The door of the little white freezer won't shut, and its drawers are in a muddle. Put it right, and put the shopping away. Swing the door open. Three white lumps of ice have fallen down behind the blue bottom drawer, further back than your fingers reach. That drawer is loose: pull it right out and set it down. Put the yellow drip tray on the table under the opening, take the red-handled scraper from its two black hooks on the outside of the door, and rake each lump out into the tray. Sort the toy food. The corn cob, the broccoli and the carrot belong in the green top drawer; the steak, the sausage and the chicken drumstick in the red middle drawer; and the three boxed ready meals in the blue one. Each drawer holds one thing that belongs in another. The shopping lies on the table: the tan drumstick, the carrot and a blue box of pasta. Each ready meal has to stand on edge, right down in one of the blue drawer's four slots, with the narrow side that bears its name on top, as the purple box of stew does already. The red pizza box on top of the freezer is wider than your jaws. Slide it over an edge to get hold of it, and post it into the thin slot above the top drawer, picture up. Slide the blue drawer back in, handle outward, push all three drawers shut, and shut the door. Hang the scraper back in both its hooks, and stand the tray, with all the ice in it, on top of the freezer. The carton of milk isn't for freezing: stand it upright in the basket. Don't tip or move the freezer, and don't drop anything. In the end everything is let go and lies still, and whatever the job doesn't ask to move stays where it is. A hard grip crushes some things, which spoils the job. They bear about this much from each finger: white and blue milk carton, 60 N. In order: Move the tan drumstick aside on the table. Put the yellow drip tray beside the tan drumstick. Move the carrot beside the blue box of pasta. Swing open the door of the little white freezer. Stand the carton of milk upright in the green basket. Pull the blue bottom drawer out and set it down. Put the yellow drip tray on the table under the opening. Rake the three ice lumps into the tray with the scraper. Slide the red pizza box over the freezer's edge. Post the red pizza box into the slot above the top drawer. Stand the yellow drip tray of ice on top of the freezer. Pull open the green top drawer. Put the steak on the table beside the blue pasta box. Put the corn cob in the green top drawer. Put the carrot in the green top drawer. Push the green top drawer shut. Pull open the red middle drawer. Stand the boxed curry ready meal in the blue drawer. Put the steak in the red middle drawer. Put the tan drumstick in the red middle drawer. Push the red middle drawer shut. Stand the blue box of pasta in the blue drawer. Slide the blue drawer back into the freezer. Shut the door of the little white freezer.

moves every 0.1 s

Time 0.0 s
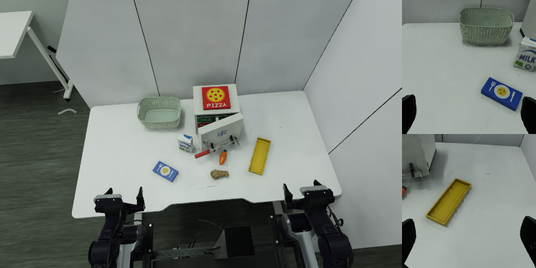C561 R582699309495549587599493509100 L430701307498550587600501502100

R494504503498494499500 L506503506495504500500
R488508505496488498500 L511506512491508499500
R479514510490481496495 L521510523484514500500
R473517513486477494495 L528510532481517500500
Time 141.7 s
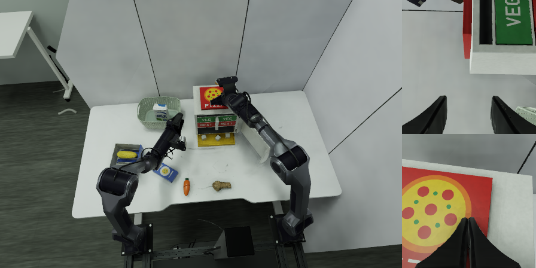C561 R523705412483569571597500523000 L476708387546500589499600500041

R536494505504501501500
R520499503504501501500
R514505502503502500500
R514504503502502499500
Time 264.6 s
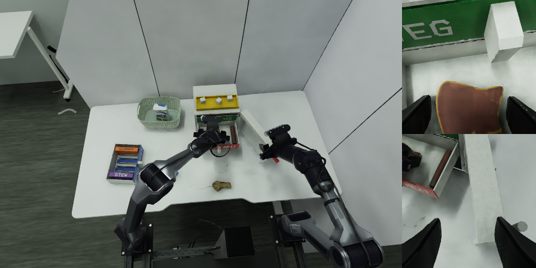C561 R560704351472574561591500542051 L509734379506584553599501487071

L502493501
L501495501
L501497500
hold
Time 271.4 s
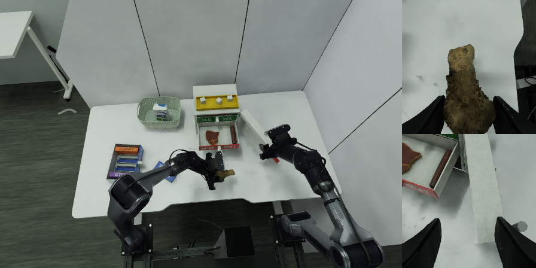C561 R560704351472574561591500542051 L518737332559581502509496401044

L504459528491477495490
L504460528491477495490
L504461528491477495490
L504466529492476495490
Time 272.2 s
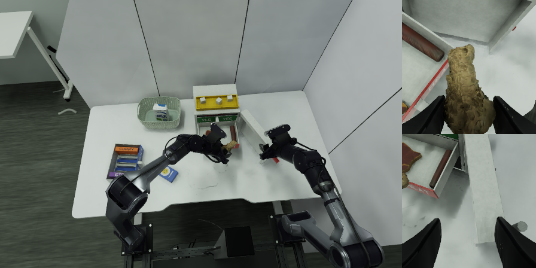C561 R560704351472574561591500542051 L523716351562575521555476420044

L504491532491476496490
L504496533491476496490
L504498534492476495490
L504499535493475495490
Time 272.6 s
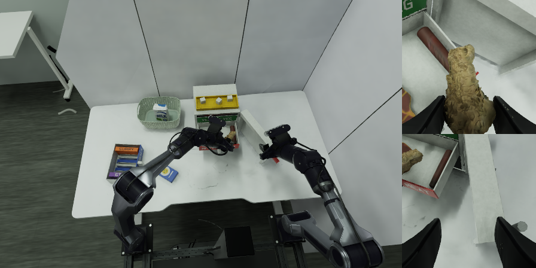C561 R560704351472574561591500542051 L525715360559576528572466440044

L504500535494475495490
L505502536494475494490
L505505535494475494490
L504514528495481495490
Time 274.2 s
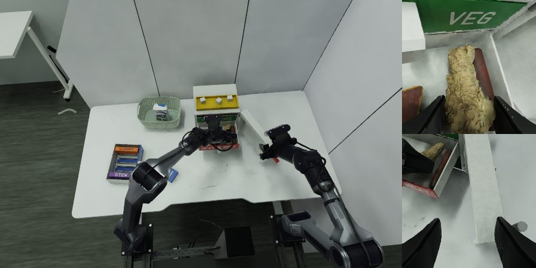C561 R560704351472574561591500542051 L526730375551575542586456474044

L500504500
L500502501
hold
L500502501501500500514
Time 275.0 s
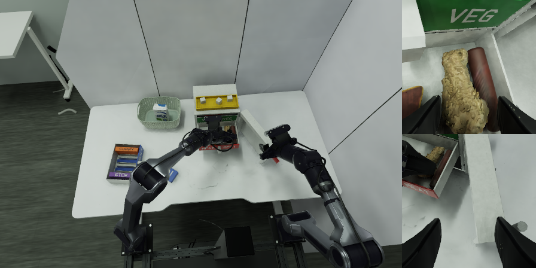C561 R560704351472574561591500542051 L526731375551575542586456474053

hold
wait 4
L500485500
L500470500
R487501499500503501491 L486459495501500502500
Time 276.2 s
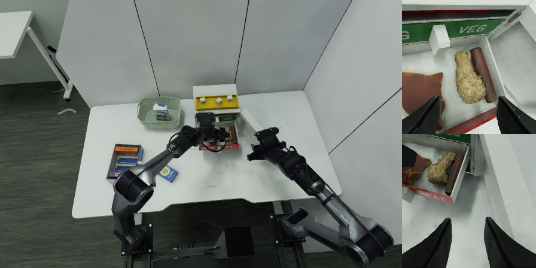C561 R549705350477574564594501533030 L515717370548576544588461472053

R456531500499511500490 L442491483506500509500
R449541499499513501490 L431487480508500510500
R451548498499514500486 L428483481510500510500
R454550498499515499491 L428483482510500509500
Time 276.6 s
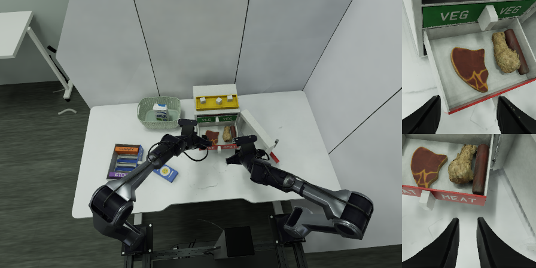C561 R533718350485574565598502520014 L494714361540578549591472470053

R457548498499514499491 L428484481510500509500
R458543499500513499495 L428485480509500510500
R466533499501510499492 L428485479509500510500
R474526499501508499495 L427487477508500511500
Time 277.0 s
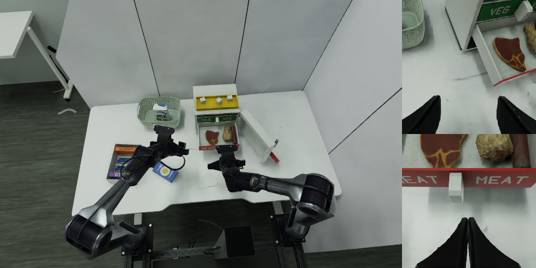C561 R519732349493575566600502508000 L471708354532575557593485468053

R487515499501505499500 L428488476507500511500
R495507500501503498500 L432489475506500510500
R500503500 L446492478504500508500
R501502500 L458494482503501507500
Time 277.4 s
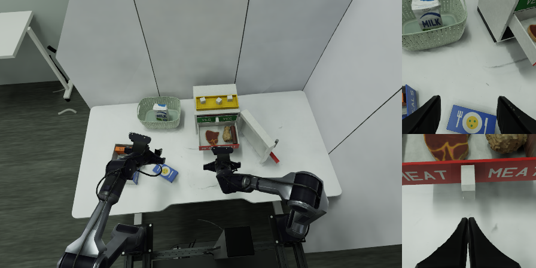C561 R516734348495575566600503504000 L449705347523574563595498467053

R502502499 L476497488501501504500
R502502499 L489499493
R502501500 L497500495
L499500496
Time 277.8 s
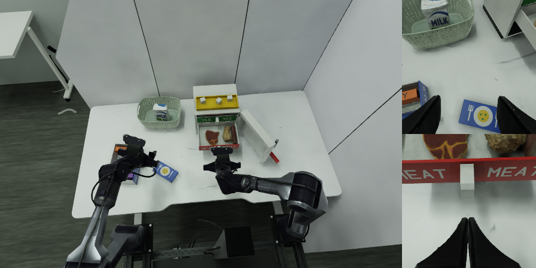C561 R516734348497574567600501504000 L445704345522573564594501466053

L499500496
L499500496
L499500497
hold
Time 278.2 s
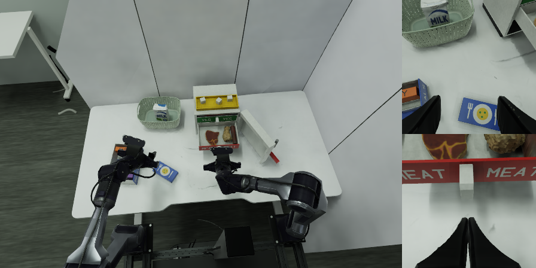C561 R517734348497574567600500504000 L445704344522574563594501466053

hold
hold
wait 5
R500500511
R500500522
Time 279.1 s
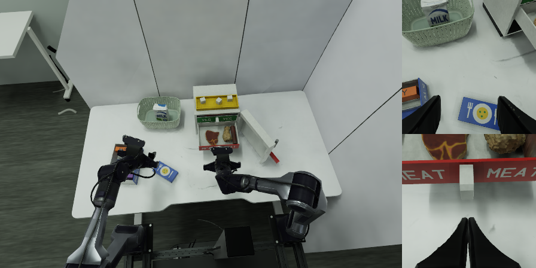C561 R517735350497574567600500504000 L445704344522574563594500466053

R499499534
R498498541
R497498546
R497497550501499502500
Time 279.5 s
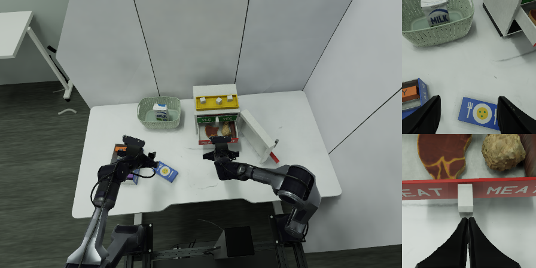C561 R516735363498574567600499503000 L445704344522574563594500466053

R497497550
R497497549
R497497542
R497497534
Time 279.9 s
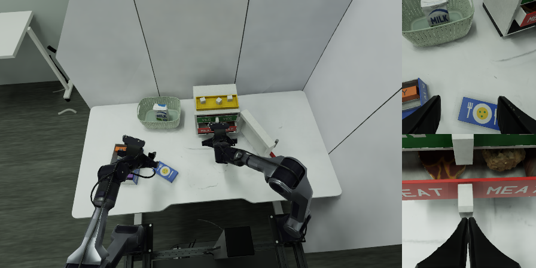C561 R516735377498574567600499503000 L445704344522574563594500466053

R497497528
R498497526
R498497518
R498497510
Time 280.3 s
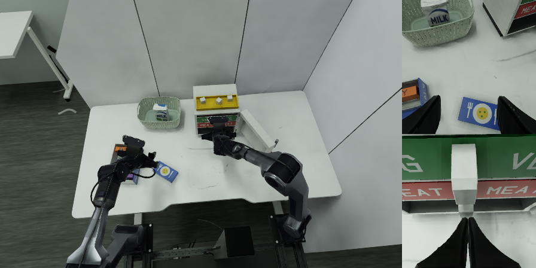C561 R515735384499574567600499504000 L445704344522574563594500466053

R498498505
R498497505
R498497505
R498497505
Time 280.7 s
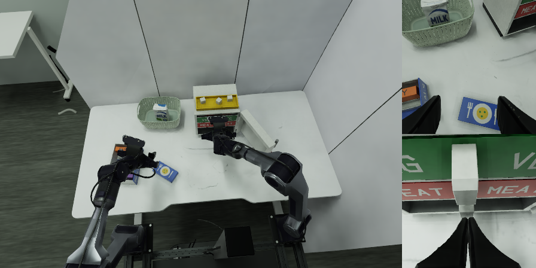C561 R515735384498575566600499503000 L445704344522574563594500466053

R499497504
R499497504
R499497504
R499497504
R499497504
R499497504
R499497504
R497498490501497501514 L489497497500493500500
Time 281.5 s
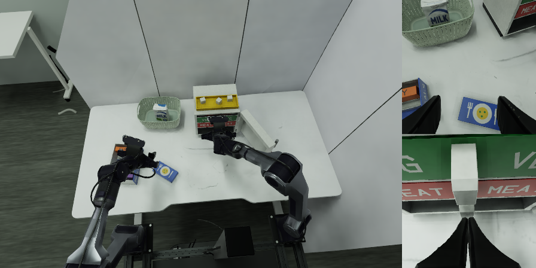C561 R515735384498575566600500503000 L445704344522574563594500466053

R494500476501496500506 L478494494499487500500
R476502464498487499515 L464491490498478500500
R458504455495479497512 L455489487497473501500
R443505452494471495525 L458488489498475501500
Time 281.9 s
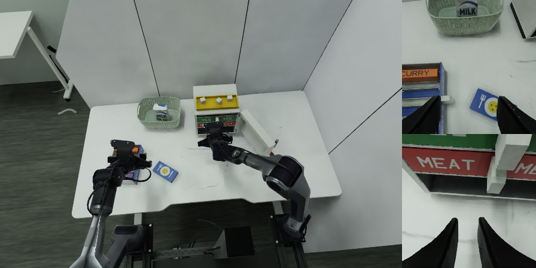C561 R507736375489576564598499518023 L435702340508576565599499489053

R438506450493468495518 L464488492499479501500
R437505451492468495526 L478491496500487501500
R438507451492468494518 L489493499500494501500
R439509450492468494526 L495494501
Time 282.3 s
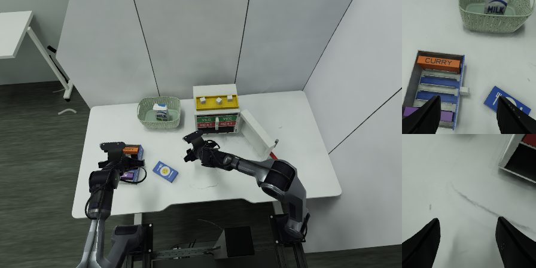C561 R487737361472582551585497552057 L428701338498577564600500503053

R439510449492467494519 L497494502
R441510450491468494514 L498495502
R444510451491469493506 L498495502
R456510457492475493500 L498496502
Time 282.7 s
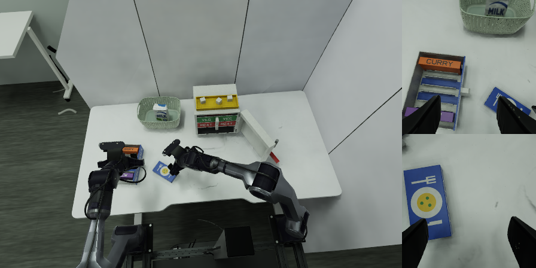C561 R467739348461586532562498578076 L428700338498577564600500504053

R467509462494480494500 L499498501
R483506473495488496500
R493504482497494497500
R499503487497497498500
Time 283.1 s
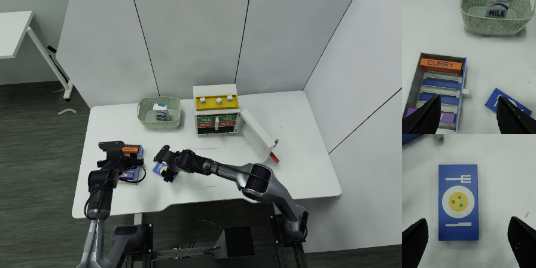C561 R461740342460588525552499586076 L427699338497576565600500504053

R500503489498499498500
R501503489498499498500
R501503489498499498500
R500502490
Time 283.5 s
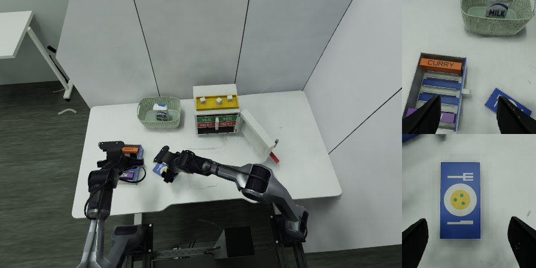C561 R461741341461589524551499586076 L427699338497576565600500504053

R500502493
R501501496
hold
hold
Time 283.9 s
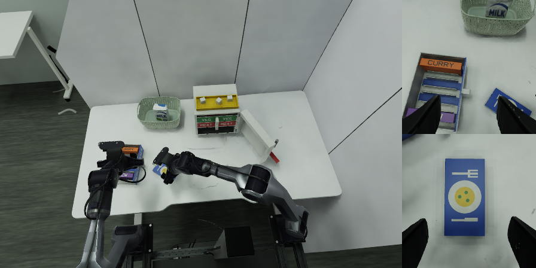C561 R461741340462589523550499586076 L427699338497576565600500504053

hold
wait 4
R498512499500501500500
R497525498499503500500
R492536501
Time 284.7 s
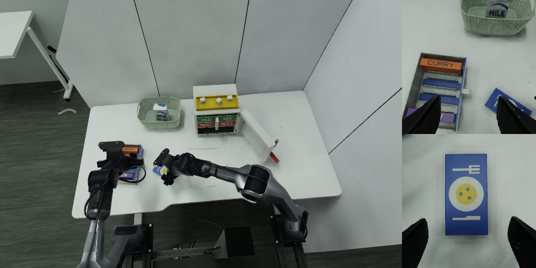C561 R461745339462590522552501585076 L427699338497576565600500504053

R489542504
R488538508
R486531509
R488516509502500502500
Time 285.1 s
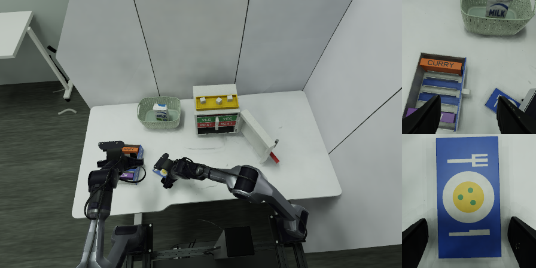C561 R459757339464591521553501585076 L427699338497576565600500504053

R492506507502500502500
R495501506502500502500
R495499505
R496500505
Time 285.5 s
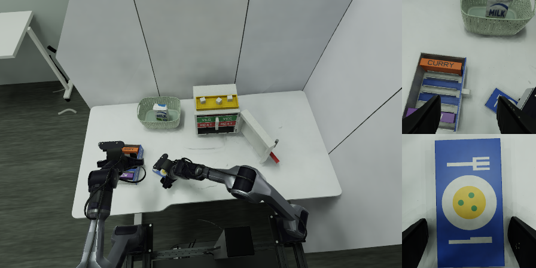C561 R458758340463590522553501585076 L427699338497576565600500504053

R497500505
R497500504502500501460
R498500503501500500460
R499500501501500500460
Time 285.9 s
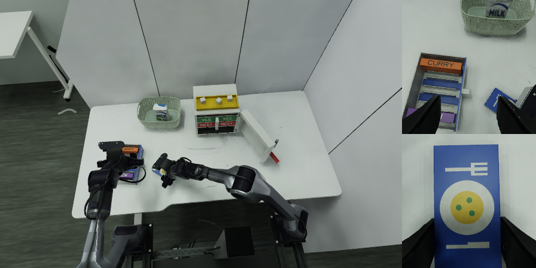C561 R457758341462590523553500585056 L427699338497576565600500504053

R500500501500500500460
R501501500500500500460
R501500500500500500460
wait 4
R501486499
R501472499
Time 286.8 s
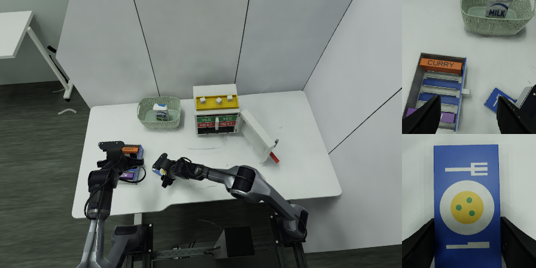C561 R457757341463590523553500585056 L427699338497576565600500504053

R504463499506492499490
R506457499512485499490
R507463498518478499490
R509471497521474498490
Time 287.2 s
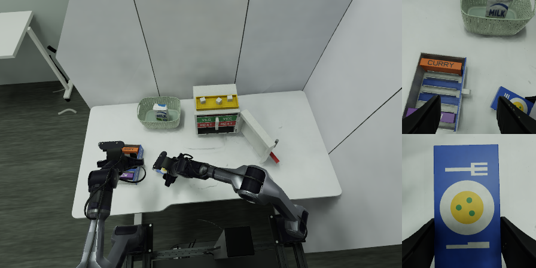C561 R460747341460587528539489591056 L427699338497576565600500504053

R508476497522472498490
R507477497523472498490
R507476498523472498490
R507475498524472499490
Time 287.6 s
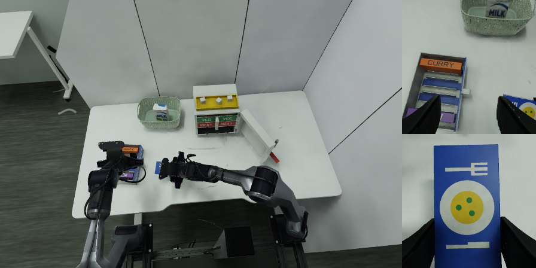C561 R464742340453581534509466594056 L427699338497576565600500504053

R507474497524471499490
R507474498524472499490
R507475498524472499490
R509476500524473499490
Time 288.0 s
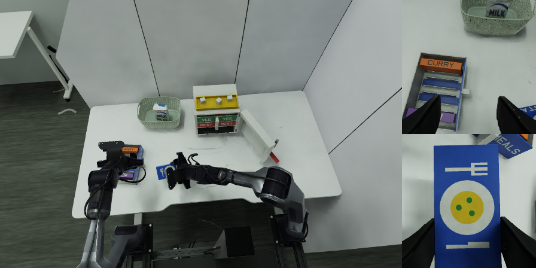C561 R467736338442573536478444580056 L427699338497576565600500504053

R511476502524474499490 L513502495499505498500
R511474502524474499490 L527503490499510497500
R510473502525474500490 L546506482498518496495
R510473501525474500490 L559508475497523494495
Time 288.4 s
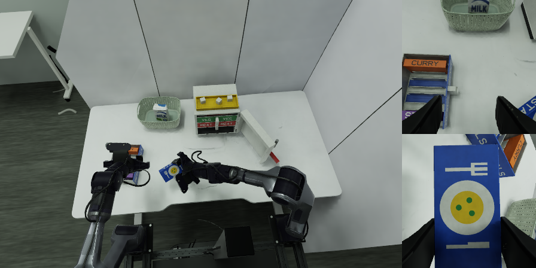C561 R470729338432565534457427553056 L437700336507577564600498491049

R511474499526475500490 L566510471496526493495
R512475497525475501490 L568510470495526492500
R512475497526475501490 L566509470495525493500
R511474498525476502490 L564508471496524493500
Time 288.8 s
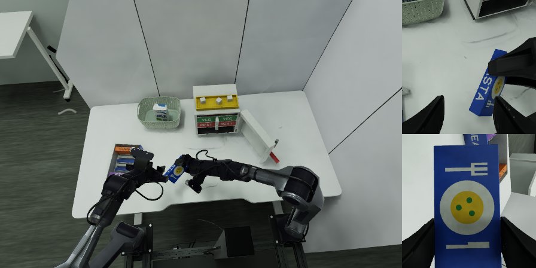C561 R475723337422556528446417516056 L459702327531578554592490462046

R511474498526476502490 L552507477497520494500
R512474498527477502490 L542505483498516494500
R512475497527478502490 L525504491499509496500
R512476497526479502490 L514503495499505498500
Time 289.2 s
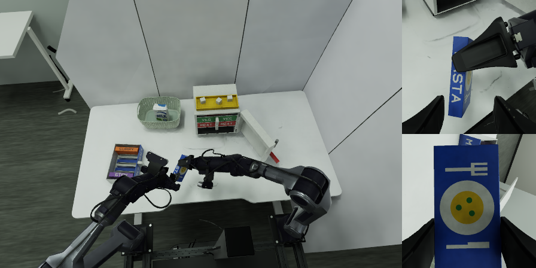C561 R478716336414547521449417477056 L471703322543577547584484448046

R510479498522483502490 L506502499
R508483499518486502490 L504502500
R505488500510492501490 L503501500
R503492501505497501490 L503501500
